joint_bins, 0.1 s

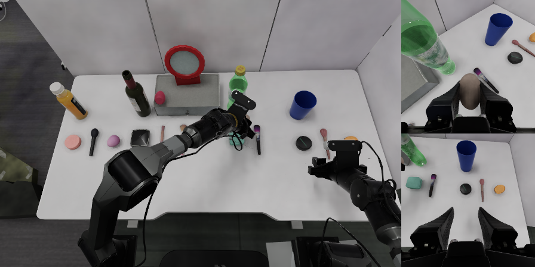R joints -4 59 -27 4 28 -8, 251 -318 141, 61 1 -79, 2 -100 -1, 52. L joints -45 123 -95 9 28 -12, 403 -89 103, 45 -41 -80, -66 -75 1, 34. Camera 0 9 854, 43 5 -90, 2 -100 -5

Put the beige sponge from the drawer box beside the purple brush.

128 128 128 128 128 128 137 120 145 105 134 132 120 75
